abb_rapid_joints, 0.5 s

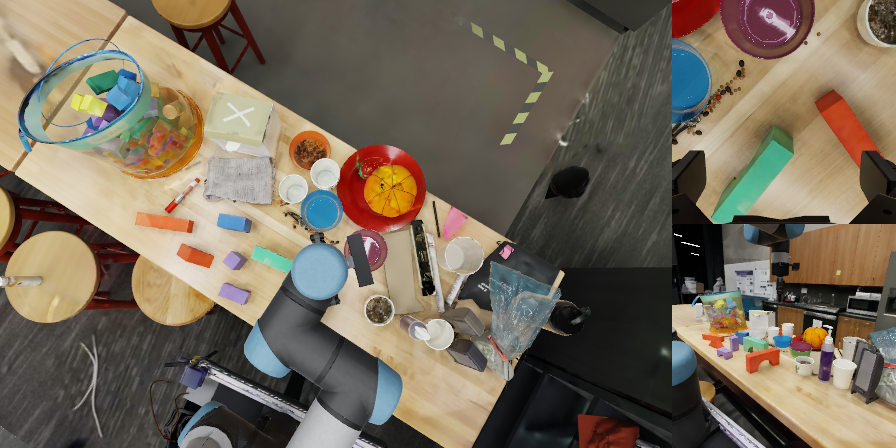R joints -190 -93 99 -96 -90 43, 486 48 282, 0 0 -100, -80 -59 0, 85. Camera 497 30 1078, 11 4 -99, 38 -92 0
MoveAbsJ [-190.2,-92.7,99.0,-96.3,-90.2,43.3], vmax, fine, tool0;
g_MoveTo 85.0;

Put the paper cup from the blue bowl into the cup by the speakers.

MoveAbsJ [-175.7,-66.8,86.5,-109.6,-90.1,71.8], vmax, fine, tool0;
